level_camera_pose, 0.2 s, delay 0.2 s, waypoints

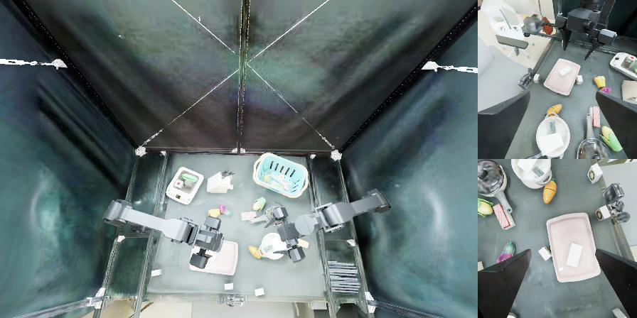R -84 931 67, 37 92 -10, -31 3 -95, 85. L 139 816 76, -74 63 -23, -30 0 95, 86. Camera 1127, 2 90 45, 100 -2 0
R479733267537592490469503405085 L535704269426563477470500595086

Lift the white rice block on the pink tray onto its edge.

R474758259493599508451503413085
